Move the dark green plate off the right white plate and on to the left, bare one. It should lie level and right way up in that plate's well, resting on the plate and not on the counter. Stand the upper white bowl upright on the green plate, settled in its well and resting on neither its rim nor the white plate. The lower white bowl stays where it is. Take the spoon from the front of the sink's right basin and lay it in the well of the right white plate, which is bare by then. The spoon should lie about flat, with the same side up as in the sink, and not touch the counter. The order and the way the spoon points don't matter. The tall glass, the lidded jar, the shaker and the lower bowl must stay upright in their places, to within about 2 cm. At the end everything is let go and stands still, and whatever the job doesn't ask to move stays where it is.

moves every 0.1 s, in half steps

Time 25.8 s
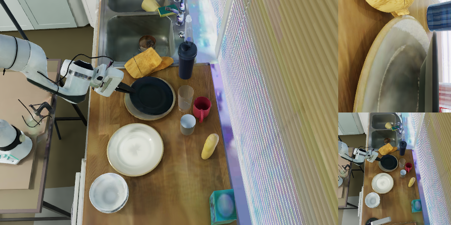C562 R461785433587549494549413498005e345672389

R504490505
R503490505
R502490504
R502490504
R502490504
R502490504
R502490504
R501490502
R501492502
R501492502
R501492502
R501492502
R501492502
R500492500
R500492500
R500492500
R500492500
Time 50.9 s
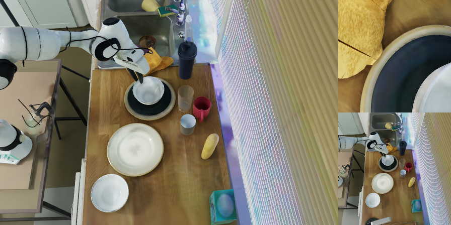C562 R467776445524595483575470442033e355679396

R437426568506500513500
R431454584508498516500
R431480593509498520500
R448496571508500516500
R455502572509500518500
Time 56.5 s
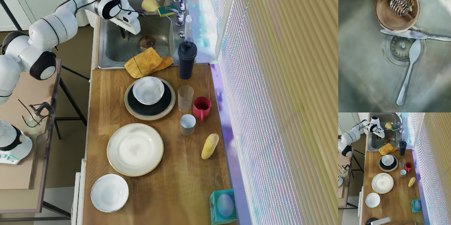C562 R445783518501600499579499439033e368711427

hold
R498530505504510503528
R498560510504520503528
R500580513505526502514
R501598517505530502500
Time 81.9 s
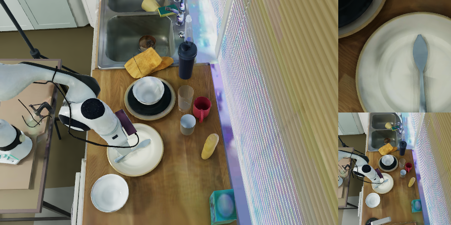C562 R454764359508599510557504418041e336668374

R473502491494506505500
R475508490494506505500
R477506489494506505500
R477502489493506503500
R480502490493506503500
R480502490493506503500
R480502490493506503500
R480502490493506503500
R480502490493506503500
R480502490493506503500
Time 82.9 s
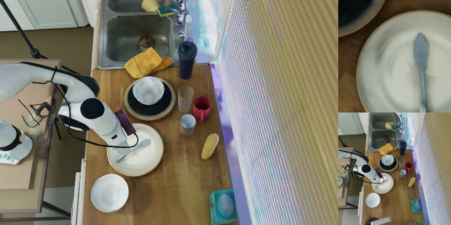C562 R453765358507599509557504418041e335668374

R480502490495506503500
R482500495496504502500
R484498499
R486494498
R488494499
R488492499
R488492499
R488492499
R488492499
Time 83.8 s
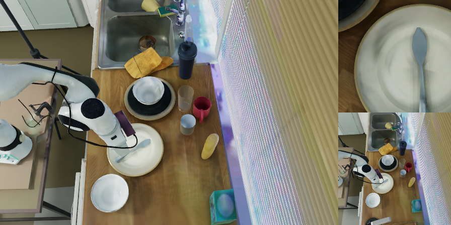C562 R452766358506600508556503417041e335668374

R488492499
R489494501
R490496502
R495498503
R497500504
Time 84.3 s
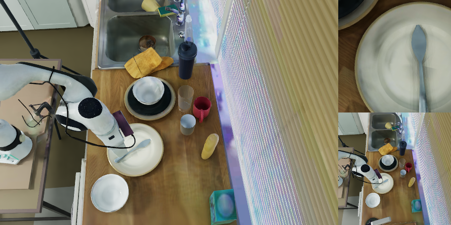C562 R451765357506600507555503417041e333668374

hold
R502500504
R502500504
R502500504
hold
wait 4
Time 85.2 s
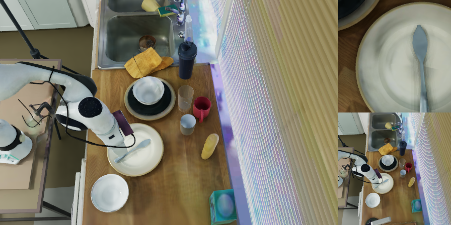C562 R451765358506600507555503417041e333668374

hold
hold
hold
hold
hold
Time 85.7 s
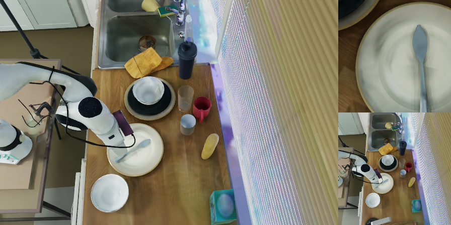C562 R451765357506600507555503417041e333668374

done
